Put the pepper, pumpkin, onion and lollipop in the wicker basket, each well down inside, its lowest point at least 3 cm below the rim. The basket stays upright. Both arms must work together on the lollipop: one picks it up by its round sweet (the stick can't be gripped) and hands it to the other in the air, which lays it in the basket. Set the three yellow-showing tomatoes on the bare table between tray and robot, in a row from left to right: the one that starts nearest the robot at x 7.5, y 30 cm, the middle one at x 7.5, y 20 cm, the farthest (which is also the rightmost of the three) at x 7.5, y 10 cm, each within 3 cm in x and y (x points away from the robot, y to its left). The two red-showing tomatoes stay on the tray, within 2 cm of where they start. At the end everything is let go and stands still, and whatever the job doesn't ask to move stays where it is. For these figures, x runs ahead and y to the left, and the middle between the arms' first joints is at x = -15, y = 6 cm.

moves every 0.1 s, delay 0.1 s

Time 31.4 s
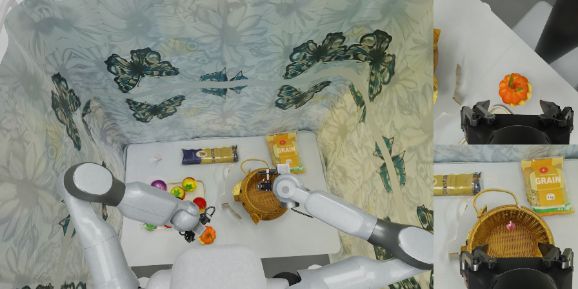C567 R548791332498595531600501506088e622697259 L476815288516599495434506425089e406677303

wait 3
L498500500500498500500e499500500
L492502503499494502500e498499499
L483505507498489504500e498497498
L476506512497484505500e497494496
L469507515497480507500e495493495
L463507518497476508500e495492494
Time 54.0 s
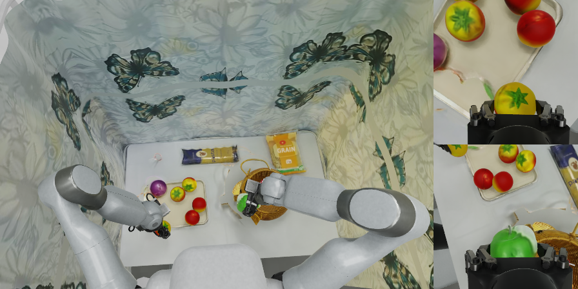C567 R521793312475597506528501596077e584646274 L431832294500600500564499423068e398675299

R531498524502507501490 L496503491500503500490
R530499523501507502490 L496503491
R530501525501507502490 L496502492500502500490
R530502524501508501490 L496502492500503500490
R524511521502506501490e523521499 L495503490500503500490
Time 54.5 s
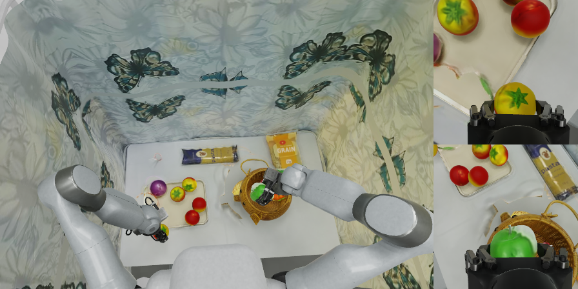C567 R537792324473596510540501592077e592650269 L429833290500600500561500421068e397676299

R519521520502505501490e524528506 L494504488500504500490
R507531513500504502490 L495504490
R500535509 L498504494
R497536505 L498504497
R496537504e503528525 L498504497
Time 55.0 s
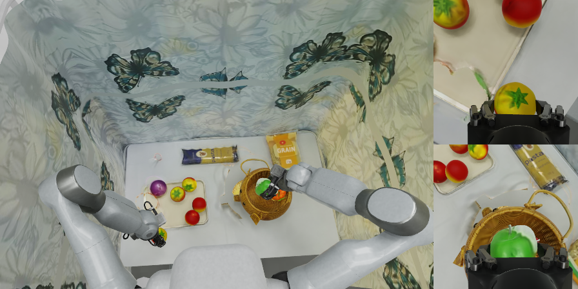C567 R542803331473595514545500589077e599659274 L427835286500600499557500418068e397677299

R495538503e501529525 L498504497
R494537502 L498504497500501500490
R494537502 L498505496
R494537503 L497505496
R495537503 L497506495500501500490
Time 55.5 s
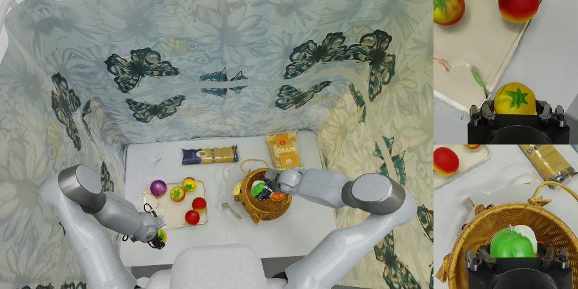C567 R539822334472595514545500589077e597673287 L426837284500600499557499418068e397679300

R495537503 L497506496
R496529502 L498509497
R498521500 L498513499
R499510501500500500514 L499509500500501500522
R500504501500500500513 L500503501500501500522
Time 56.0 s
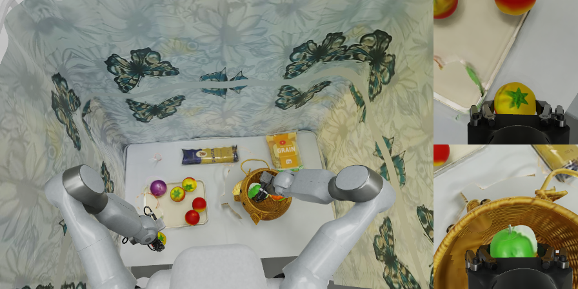C567 R537835335472595513545501589077e594683296 L425841282500600499556499417069e396683301

R501502500500500500511 L500501502501500500519
L500501501501500500506
hold
hold
hold
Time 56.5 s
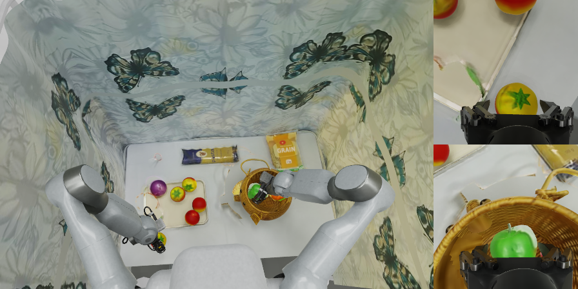C567 R537836335472595513545501589088e593683297 L425841282500600500556500417089e396684301

R505486499 L500495500
R509472497 L500490500
R510464498 L500488501
R507476499 L500493500
R509467498 L499485500
R514453493 L499474499
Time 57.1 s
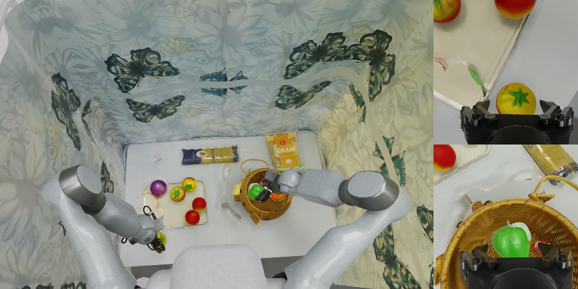C567 R540825334472595514545501589088e597676289 L425838283500600500555500417089e396680300

R515443497 L500467500
R515442497 L500464499
R515442497 L500463500
R515442498e512477447 L500463501e493465469
R510465501e510490466 L499479500e492481480
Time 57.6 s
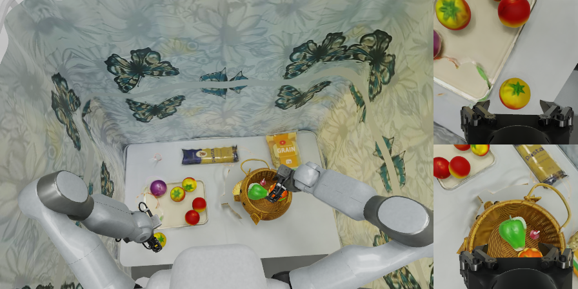C567 R549797329472595512545502589088e603659267 L425820282500600500555500417089e395663290

R501486504 L501494501
hold
hold
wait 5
L502503511e500503503
L510509541503502499500e499513510
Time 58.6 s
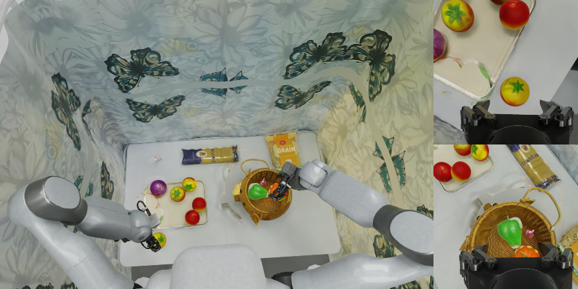C567 R550791329472595513545501589088e605657260 L425816283500600500555500417089e393660286

L522515578507503497500e498524517
L532515601509502495500e496533520
L535511604510499494500e496535519
L531505590509497494500e497531515
L520501559505497496500e498521509
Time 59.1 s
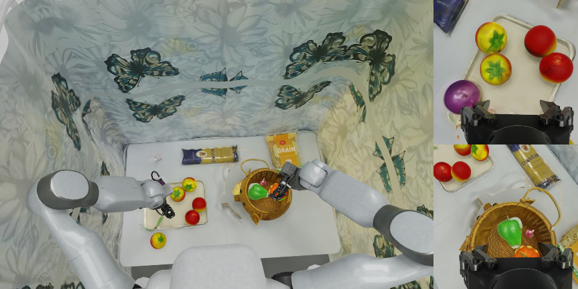C567 R550791329472595513545501589088e605657260 L440822321507599510554505416089e392671294

L507500527502498498500e499509504
L501500507
hold
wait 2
L500515503
L502530505
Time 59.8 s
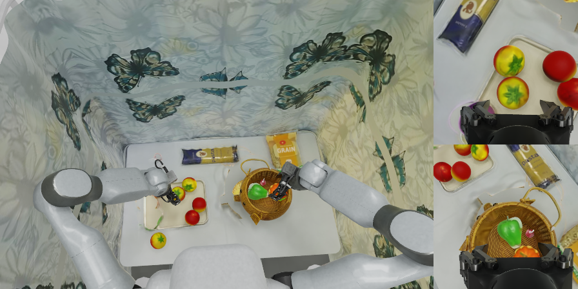C567 R550791329472595513545501589088e605657260 L444823332510599513556505417089e393677297

L503533505e521519519
L503531506e522517518
L501531507
L500523504
L500513503
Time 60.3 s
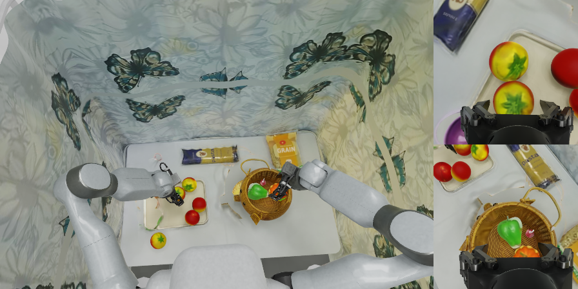C567 R550791329472595513545501589088e605657260 L445839334510599513556505417089e399687304

L500505503501501500460
L500502501501501500460
L500500501500500500460
L500500500500500501460
L500500500500500501460
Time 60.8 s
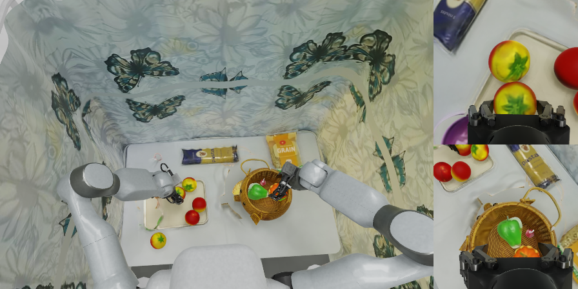C567 R550791329472595513545501589088e605657260 L445841335510599513556505417071e400689304

L500500500500501500460
L499478499
L497456497
L497445499
L498446497e501451478
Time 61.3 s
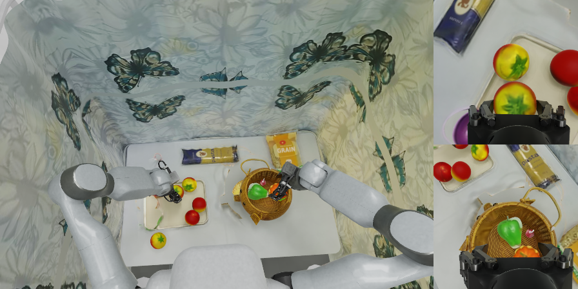C567 R550791329472595513545501589088e605657260 L444830335510599513555506417071e398681301

L499469497e506469488
L499490500
L499501497
hold
hold
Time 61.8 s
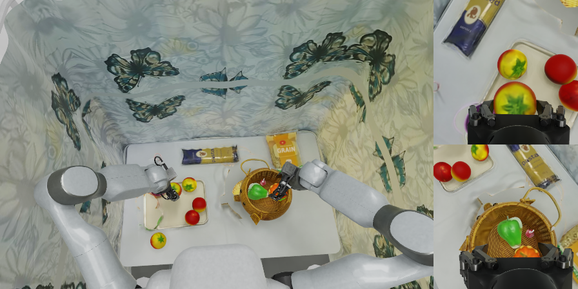C567 R550791329472595513545501589088e605657260 L444819334510599514555506417071e398670296

L502503485500506500490
L504506471500513500490
L505508463499516500490
L505507464500515500490
L505507464500515501490
L505507463499516501490
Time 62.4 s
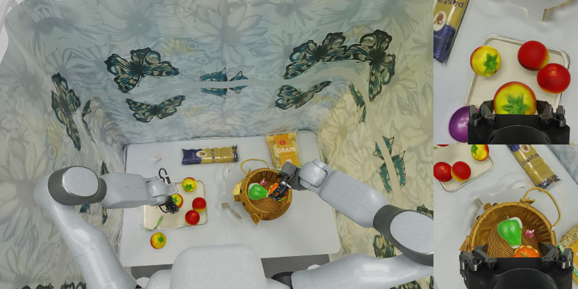C567 R550791329472595513545501589088e605657260 L446822320513598512535506406071e399669296

L506507464499516500490
L505507464499515500490
L505508463499515500490
L505508464500516500490e499509504
L505509463499515500490e497512505
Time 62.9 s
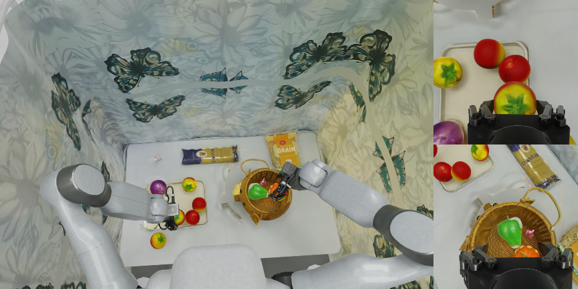C567 R550791329472595513545501589088e605657260 L448826303515599507506507400071e403670298

L506510463499514500490
L505513467499514500490
L504516467499513500490
L503523477500507500490e495532510
L502528483e489539509
